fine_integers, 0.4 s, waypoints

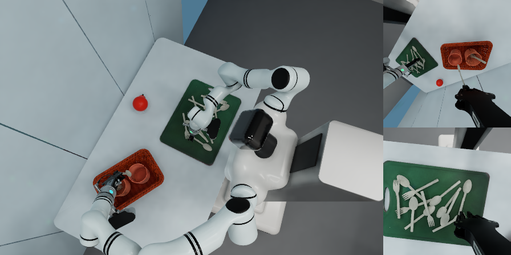R 263 -63 60, 6 -1 -100, -6 100 -1, 17. L 453 261 318, 30 -47 -83, 62 76 -21, 1. Camera 138 242 1312, 11 -26 -96, -92 -39 0
26282,-6264,5998,-928,30763,-164,1699,45348,26050,31779,8155,25079,-5139,121

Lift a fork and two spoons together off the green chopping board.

25997,-6066,4939,1909,30659,-146,1638,45568,26494,31762,8367,25086,-4786,0
